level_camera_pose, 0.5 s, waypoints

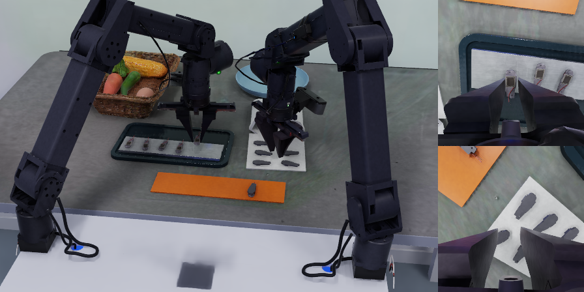R 123 718 1134, -1 100 1, -53 -2 84, 26. L -53 714 1182, -1 100 -2, -100 -1 3, 13. Camera 761, 0 53 85, 100 0 0
R531679533499600501447498584026 L487679546499600498400499503013

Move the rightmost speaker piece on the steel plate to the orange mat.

R539681545499600499490501599027 L499679523499600498401499514008
